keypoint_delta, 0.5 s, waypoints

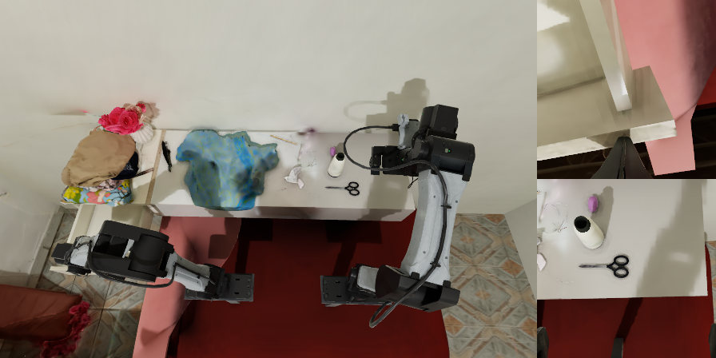R 311 642 374, 0 89 46, 100 2 -3, 98. L -473 948 161, -5 100 1, 96 5 -28, 0. Camera 1062, -1 89 46, 100 1 0

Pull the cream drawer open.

R500500500 L504481507511500496511502495
